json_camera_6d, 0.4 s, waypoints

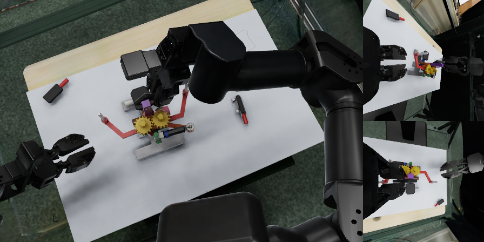R -68 -67 906, -35 37 86, -37 -90 23, 12. L -248 68 928, 63 -32 71, 62 76 -20, 15. Camera 1046, 1 -28 -96
{"right": {"position": [-0.068, -0.067, 0.906], "rotation": [-0.862, 0.237, -0.449, -0.369, -0.899, 0.234], "gripper": 0.012}, "left": {"position": [-0.248, 0.068, 0.928], "rotation": [0.478, -0.564, -0.674, 0.615, 0.762, -0.202], "gripper": 0.015}}

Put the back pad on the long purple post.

{"right": {"position": [-0.067, -0.065, 0.912], "rotation": [-0.784, 0.165, -0.598, -0.368, -0.900, 0.233], "gripper": 0.000}, "left": {"position": [-0.248, 0.067, 0.928], "rotation": [0.478, -0.564, -0.674, 0.615, 0.763, -0.202], "gripper": 0.016}}
